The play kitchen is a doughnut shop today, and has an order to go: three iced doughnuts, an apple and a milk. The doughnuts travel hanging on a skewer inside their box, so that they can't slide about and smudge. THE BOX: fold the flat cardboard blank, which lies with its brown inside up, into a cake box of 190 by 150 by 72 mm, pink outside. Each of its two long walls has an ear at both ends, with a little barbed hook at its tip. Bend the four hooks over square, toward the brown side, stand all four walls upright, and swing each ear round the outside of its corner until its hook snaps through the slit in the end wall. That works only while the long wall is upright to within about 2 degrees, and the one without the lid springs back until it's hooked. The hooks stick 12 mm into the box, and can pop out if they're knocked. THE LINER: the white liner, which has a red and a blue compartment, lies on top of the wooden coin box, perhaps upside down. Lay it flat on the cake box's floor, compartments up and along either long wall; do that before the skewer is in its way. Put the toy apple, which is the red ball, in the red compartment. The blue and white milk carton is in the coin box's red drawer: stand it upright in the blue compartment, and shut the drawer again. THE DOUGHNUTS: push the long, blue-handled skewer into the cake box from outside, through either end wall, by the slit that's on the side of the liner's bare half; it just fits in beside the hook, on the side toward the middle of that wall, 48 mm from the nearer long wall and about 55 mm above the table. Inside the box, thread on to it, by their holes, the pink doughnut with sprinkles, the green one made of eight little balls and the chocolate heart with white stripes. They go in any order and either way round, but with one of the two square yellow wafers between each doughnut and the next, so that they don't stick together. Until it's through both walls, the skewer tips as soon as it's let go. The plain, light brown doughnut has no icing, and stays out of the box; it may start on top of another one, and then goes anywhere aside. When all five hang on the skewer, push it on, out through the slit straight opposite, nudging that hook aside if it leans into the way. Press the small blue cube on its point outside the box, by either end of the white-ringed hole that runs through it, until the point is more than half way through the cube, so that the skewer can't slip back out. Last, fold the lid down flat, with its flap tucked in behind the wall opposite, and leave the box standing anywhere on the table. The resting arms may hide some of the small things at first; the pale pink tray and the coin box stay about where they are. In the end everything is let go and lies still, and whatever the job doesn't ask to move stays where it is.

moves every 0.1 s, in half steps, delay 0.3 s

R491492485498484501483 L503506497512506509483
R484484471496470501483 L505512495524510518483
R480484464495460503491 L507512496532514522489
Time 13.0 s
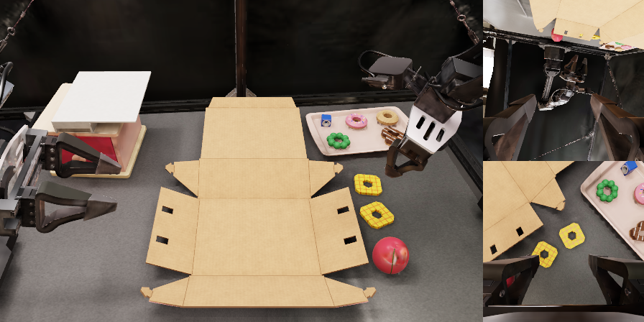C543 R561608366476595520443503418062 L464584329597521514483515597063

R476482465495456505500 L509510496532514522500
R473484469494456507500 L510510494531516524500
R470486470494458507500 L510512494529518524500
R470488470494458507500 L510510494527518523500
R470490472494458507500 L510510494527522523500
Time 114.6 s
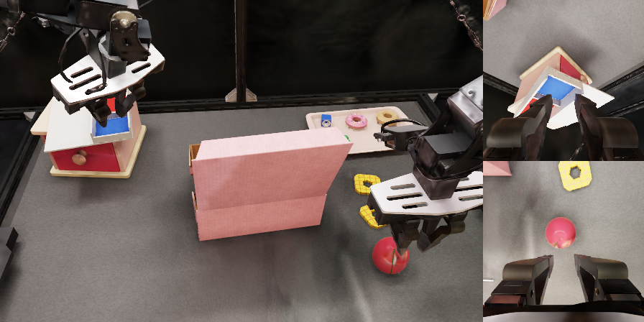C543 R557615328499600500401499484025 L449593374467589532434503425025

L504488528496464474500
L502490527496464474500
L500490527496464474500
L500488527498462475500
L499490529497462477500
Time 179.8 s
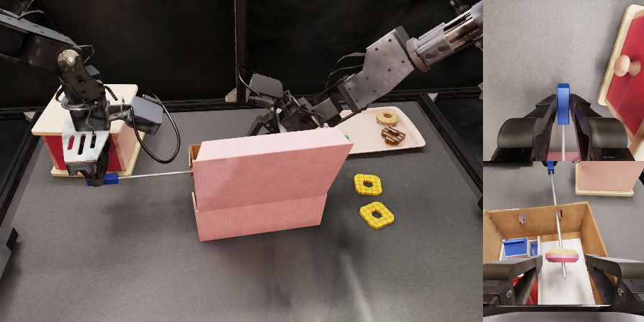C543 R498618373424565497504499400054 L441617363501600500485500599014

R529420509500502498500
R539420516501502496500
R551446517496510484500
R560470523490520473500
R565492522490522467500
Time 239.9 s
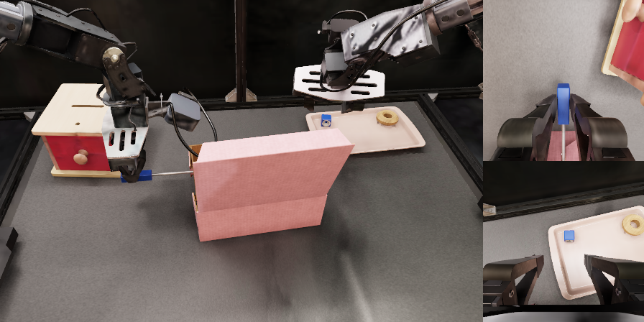C543 R542612407504583556401497510051 L455617365501600500484500599014

R506510501
R506510501
R506508501
R506508499
R504506501
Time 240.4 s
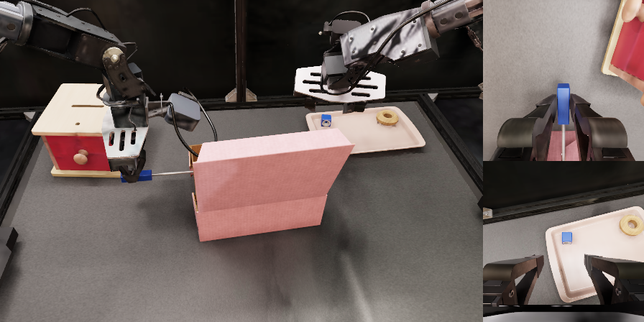C543 R542613408505582557401498512051 L455617365501600500484500599014

hold
hold
hold
hold
R506514524500500500480 L508500500499498498490
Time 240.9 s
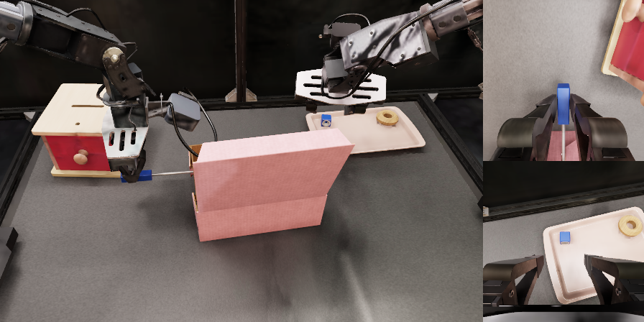C543 R543614408506582557401499511051 L455617365501600500484500599014

R510530550500500500480 L518500502
R516538568500502500489 L526498504501498496490
R516536570 L526498502
R507520555 L520498501501498496490
R498522533 L524500502
R494524517 L526500504
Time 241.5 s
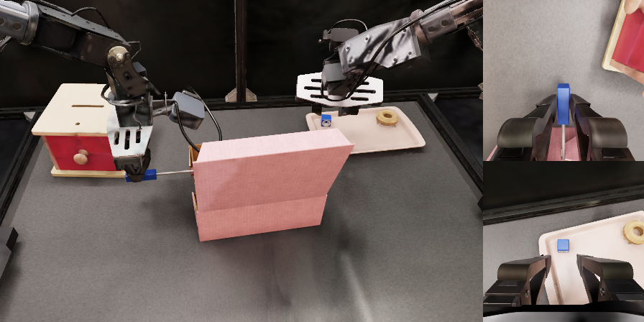C543 R545620415506582557401500511032 L457617365502600500483500599014

R493520511 L522500503
R494516509 L522498503
R496516507 L522498503
R499516506 L520498503
R499510504 L516498502
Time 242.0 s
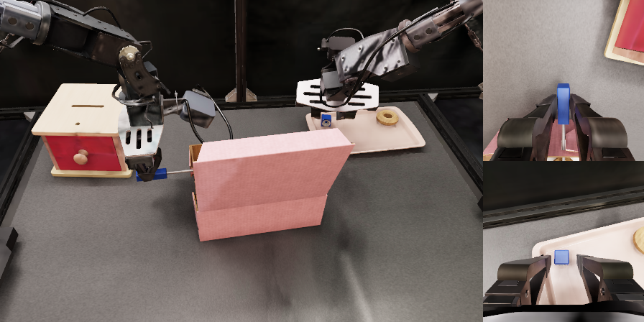C543 R546626419506582557401500511032 L461617366503600500483500599014

R501504504 L516498502
R503502505 L516498502
R501498504 L516498502
R503498503 L516498502
R503498503 L516498502
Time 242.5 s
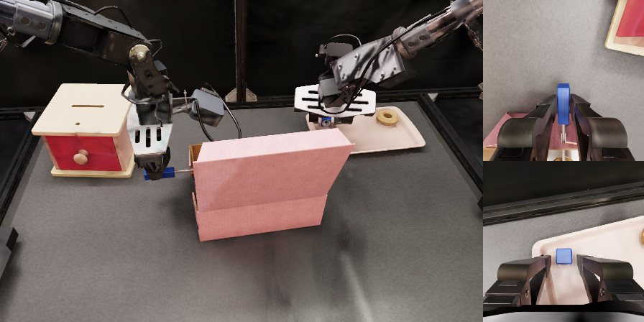C543 R545629420506582557401499511032 L464617367503600500483500599014

R501498502 L512498501
R501498502 L506498499
L504498501
L504498501
hold
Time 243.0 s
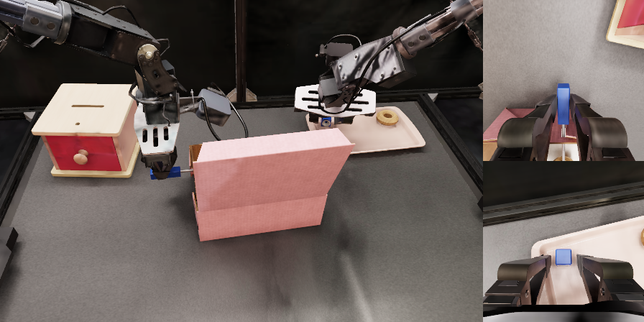C543 R545629420506582557401499511032 L467617367503600500483500599014

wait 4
R498498500500500500468
R498498501500500500468
R498498501500500500481
R500500502500500500481
R500500502500500500481
R499472498500496500490 L508500502
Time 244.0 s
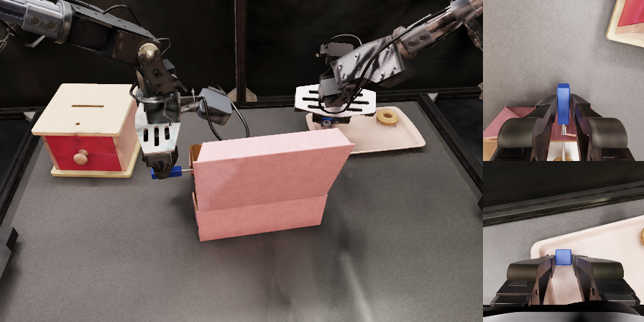C543 R545629420506582557401499511020 L467617367503600500483500599014

R498446493 L512500503
R496440484490484498490 L517500504
R492450475483472494490 L517502504
R490466473479466495490 L512506501
R490476473478466497490 L504508499
R490482473478464499490 L500510500
R490486473479464501490 L500512500
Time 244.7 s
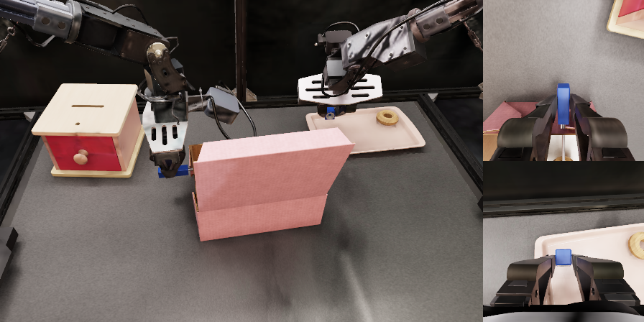C543 R545622417503586551400505498020 L470617368503600500483500599014

R491488471481464502490 L500508500
R494490468481462502490 L498506500
R494492468483460504490 L497506497
R496492468484460506490 L499504498
R496494468486460507490 L499504498
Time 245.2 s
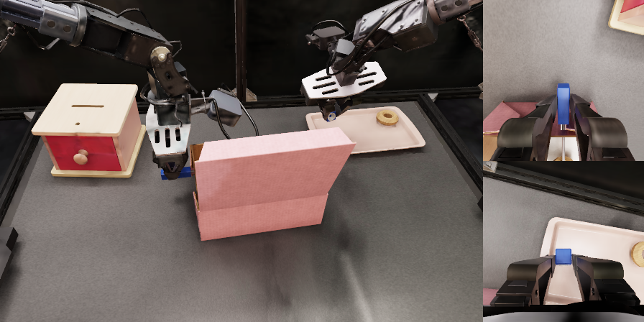C543 R544619411494593536406506467020 L471618368504600500483500598014

R494494466485462509490 L497504497
R492494465487460509490 L497502497
R492494467489460512490 L497502497
R494494468492460515490 L497502497
R494496466492462515490
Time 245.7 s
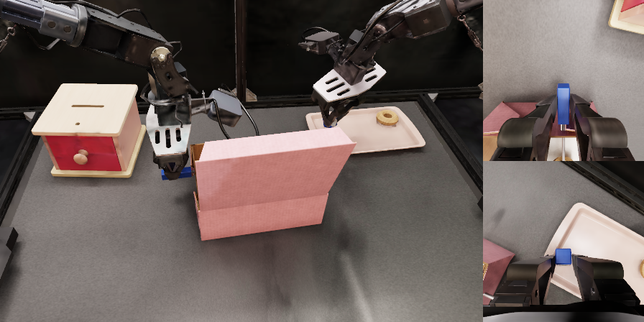C543 R543618404482596520422499437020 L471619368504600501483500598014

R492496465496462516490
R492496467496462517490
R492496467500462518490
R494496468500464518490
R492498465503464519490
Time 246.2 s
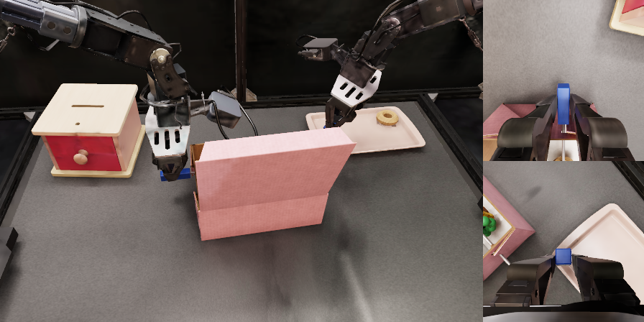C543 R541618397470595507449490415020 L470619368503600500483500598014

R493500463503464521490
R494500466505466520490
R494500466507466520490
R494502466509468521490
R496502468510472519490
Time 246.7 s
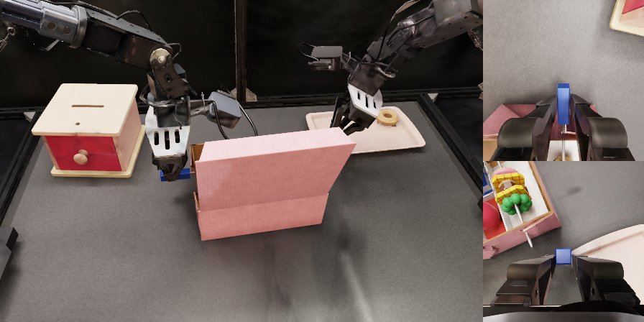C543 R540618390457590497481487403020 L470619368503600500483500598014

R497504479507482514490
R498506483504488509490
R500510484502490507490
R500512484501492504490
R500512484501492502490
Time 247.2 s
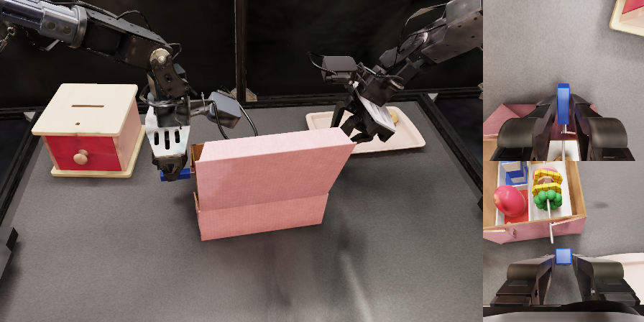C543 R539618384447584492507495400020 L470619368503600500483500598014

R499512485501492502490
R500516484501492502490
R500516482500492502490
R502514484
R501512486
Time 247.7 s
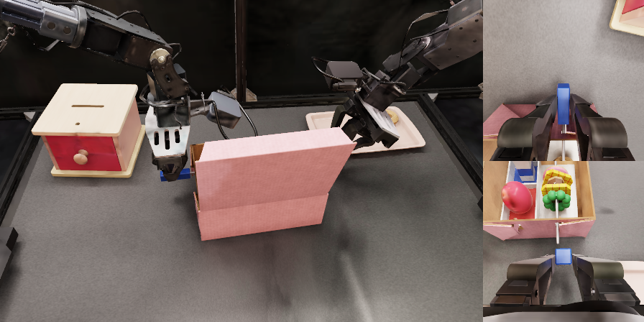C543 R538618382444582491515499401020 L470619368503600500483500598014

R503512488
R503512488
R501512488
R500510490
R499506494
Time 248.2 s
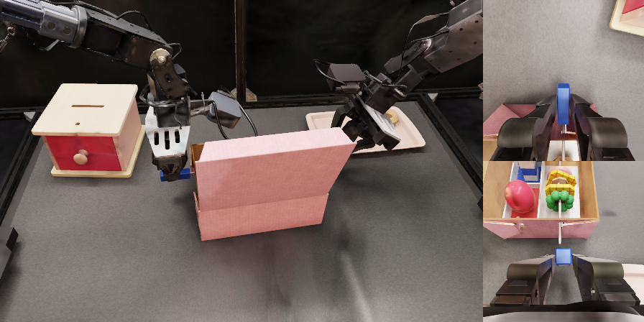C543 R538619382443582491517501401020 L470619368503600500483500598014

R499502496
hold
hold
hold
hold
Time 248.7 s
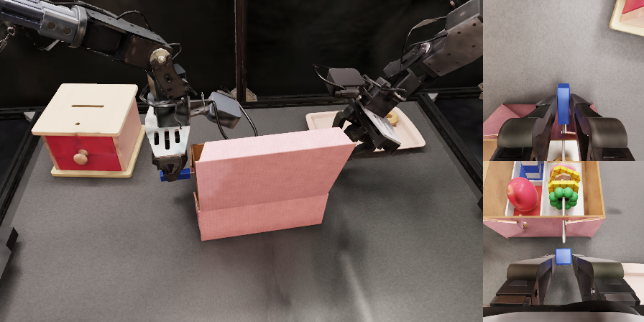C543 R538620380444582489517499402020 L470619368503600500483500598014

R498500501
R493500502
R485500502
R477496503
R472492505
R472492505
R476492506
R480488507
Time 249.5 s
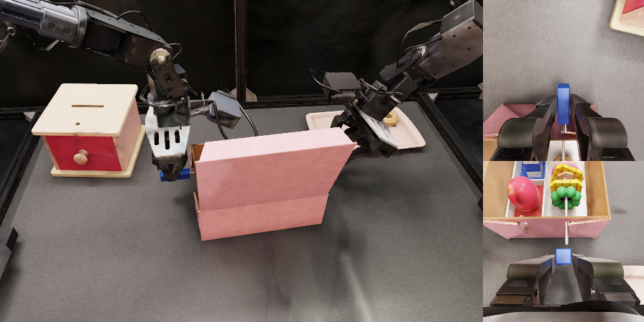C543 R537621379445582488518498402020 L470619368503600500483500598014

R476486504
R472486504
R469486501
R467486498503496505490 L504500501
R469484499503496505490 L506500501
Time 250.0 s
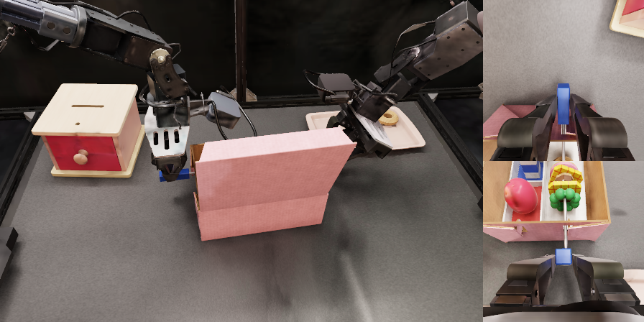C543 R536622380445583489517497401020 L470619367503600500482500598014

R472484497503496505490 L508498502
R474482496503496505490 L508498500
R474482496502496507490 L508498500
R474482496502496507490 L508498500
R474482496502498507490 L508498500
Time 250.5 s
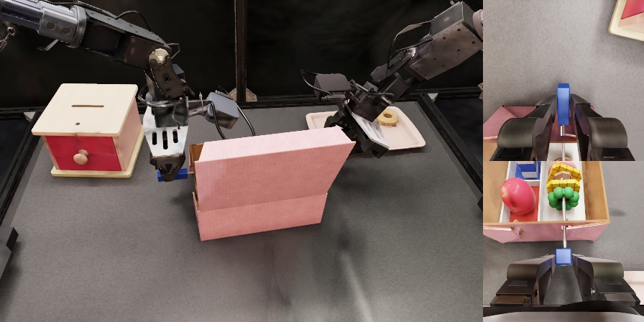C543 R535623380446583489516498401020 L469619368502600500482501598014

R474482496501498506490 L510498500
R474482496501498504490 L508500500
R477482494501496504490 L510498500
R474480496502496507490 L510498500
R487488501 L504498499
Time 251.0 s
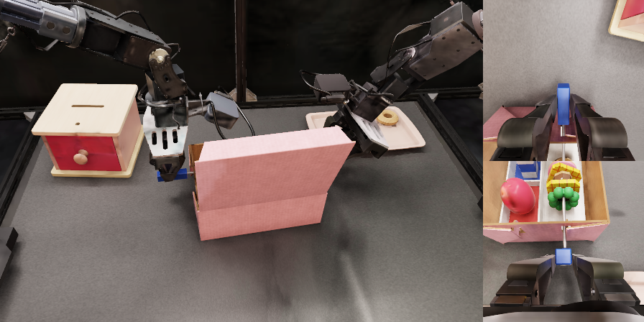C543 R535623380446583489516498401020 L469619368502600500482501598014

R500494510
R501496511
R504498507
R502498507
R502498507
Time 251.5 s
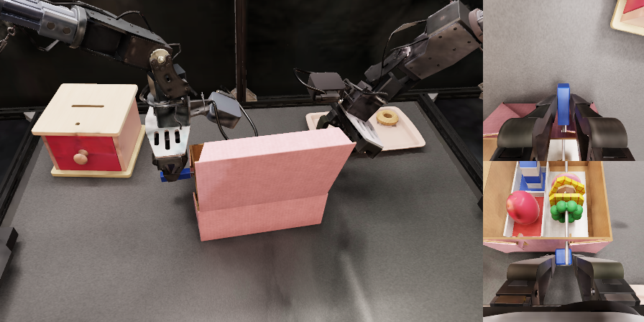C543 R531621378444582488519498402020 L470619367504600500482500598014

R502498507
R503498505
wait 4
R510500500
R520502503
R530504505
R533508500
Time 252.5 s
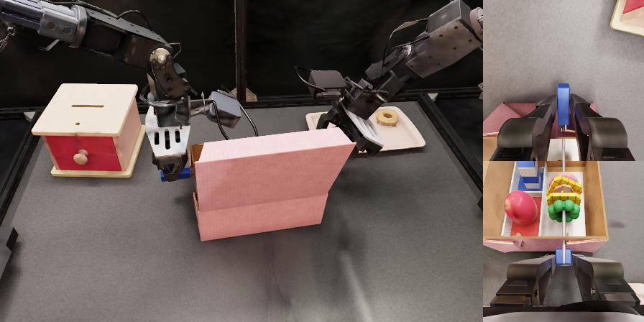C543 R531620379444582489518499402020 L470619367504600500482500598014

R528508496
R524504494
R522500493
R520498493
R515496491
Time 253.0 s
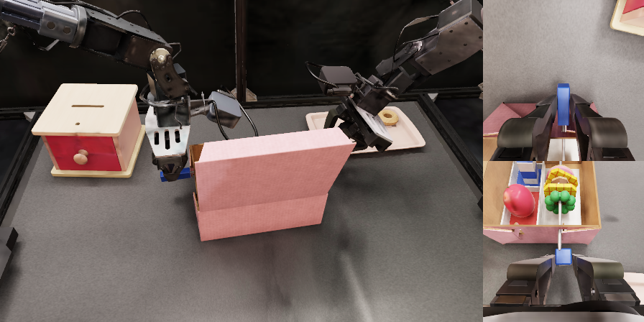C543 R535619381443581490518500402020 L470619367503600500482500598014

R513502491
R508506492
R508510494
R506512491
R506510493
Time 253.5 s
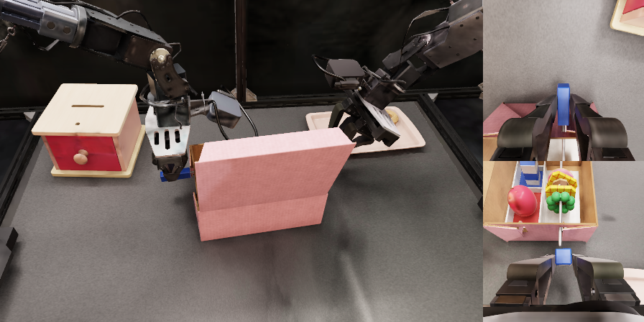C543 R537617382443581490519501402020 L470619367503600500482500598014

R506510493
R506510493
R506508493
R503508497
R503506497
R500504498
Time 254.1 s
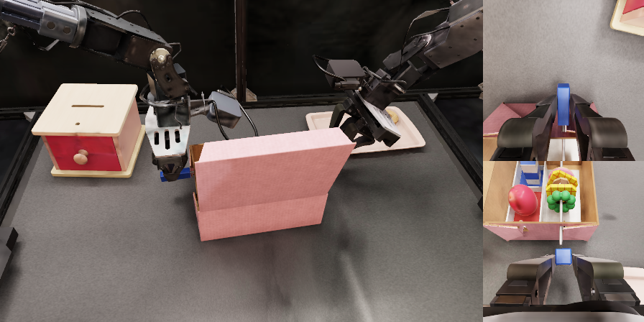C543 R538617381443581489518500402020 L470619367503600500482500598014

hold
hold
hold
hold
hold
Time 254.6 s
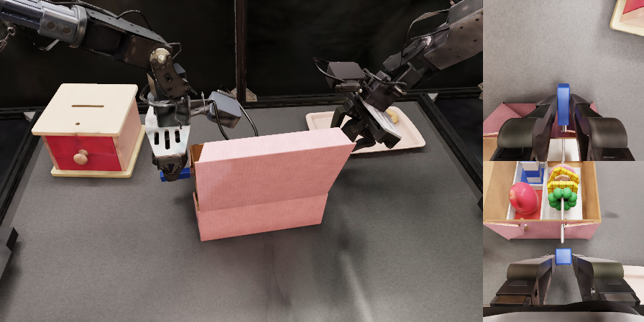C543 R538618381443582489518499402020 L470619367503600500482500598014

R500498498
R499494498
R497490497
R496486499
R490486498
R484486498
R484484500
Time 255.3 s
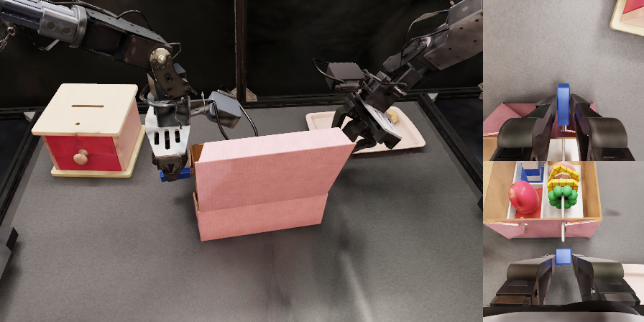C543 R538618381444582488517498402020 L470619367503600500482500598014

R481486502
R479486501
R477488501
R477490501
R482492500
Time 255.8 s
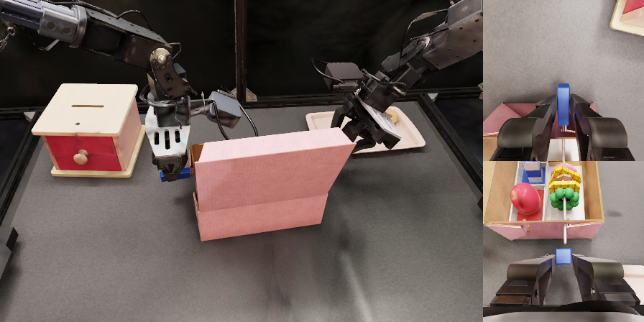C543 R538618380445582488517497402020 L470619367503600500482500598014

R485490502
R489492503
R489492503
R489492503
R489492501
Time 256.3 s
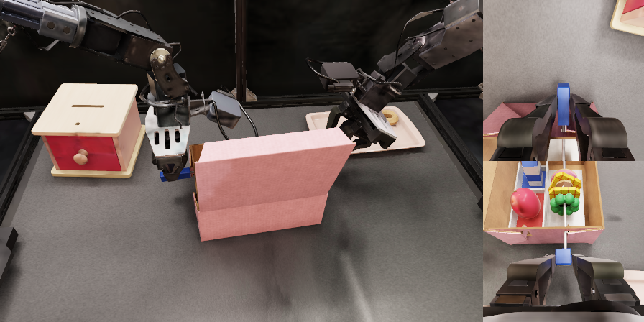C543 R536617380444582488517497402020 L470619367503600500482500598014

R492492500
R494494501
R498496501
hold
hold
R498498501
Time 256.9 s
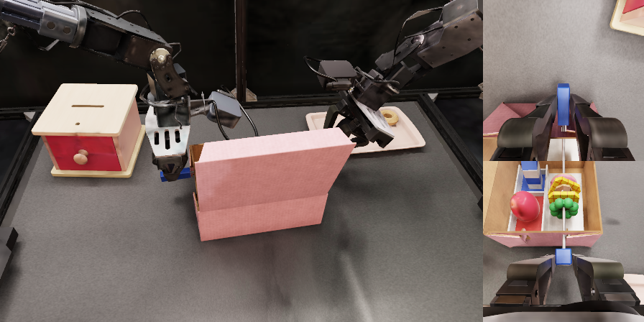C543 R535616380444582488518499402020 L470619367504600500482500598014

R495496503
R492498500
R486498499
R488498499
R488498499
R486498499
R486496497
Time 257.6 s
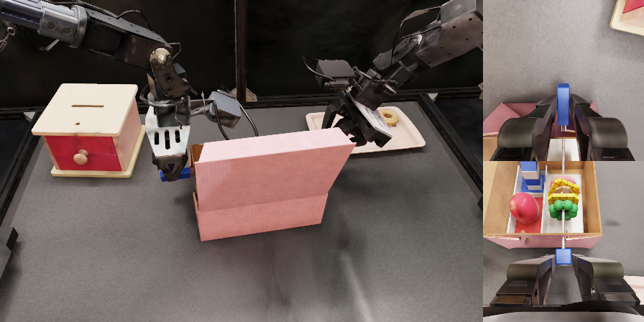C543 R534616380444582489518499402020 L470619367504600500482500598014

R488496497
R492496498
R494498499
R495498497
R494498499
